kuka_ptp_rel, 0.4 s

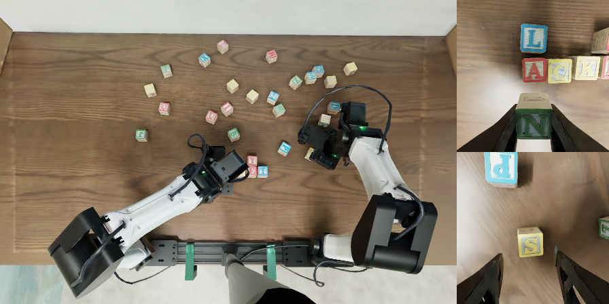R joints -8 89 53 -44 -10 -68, 294 -260 66, 18 15 -97, 87 -49 9, 49. L joints -52 85 51 -43 -8 -50, 202 41 73, 26 -7 -96, -1 -100 8, 29. Camera 29 18 909, 30 -1 -95, 1 -100 1

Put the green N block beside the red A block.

R: PTP_REL {A1 0.09, A2 1.18, A3 -0.59, A4 1.20, A5 0.03, A6 0.13}
R: GRIP(49.9)
L: PTP_REL {A1 -0.36, A2 1.29, A3 -0.17, A4 0.46, A5 -0.52, A6 -0.33}
L: GRIP(17.6)
